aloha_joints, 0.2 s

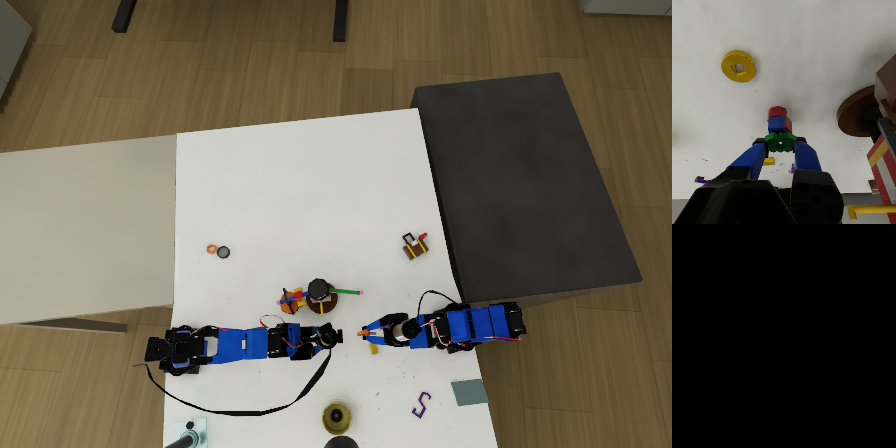R joints 12 -71 85 15 91, -7 -105 94, 0 88 -48, 100 -2 -3, 9. L joints -6 20 2 38 92, 3 4 49, -1 -50 -86, 100 -3 1, 25. Camera -25 -43 894, 33 -1 -94, -8 -100 -1
[-0.108, 0.343, 0.035, 0.659, 1.597, 0.22, 0.216, -1.232, 1.492, 0.256, 1.596, 0.08]

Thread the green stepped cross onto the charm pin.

[-0.102, 0.404, -0.026, 0.671, 1.596, 0.13, 0.216, -1.232, 1.492, 0.256, 1.596, 0.00]
